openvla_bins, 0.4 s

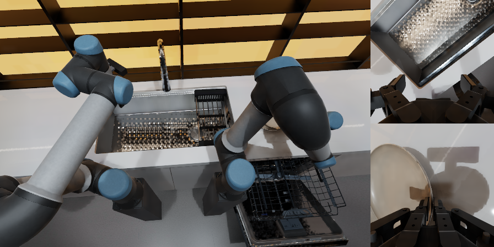R 580 6 1102, -7 6 100, 59 81 -1, 7. L -307 -100 870, -2 49 87, 81 52 -28, 85. Camera 1027, 0 -48 -87

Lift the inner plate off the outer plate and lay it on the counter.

128 119 112 128 128 128 0 128 128 128 128 128 128 255
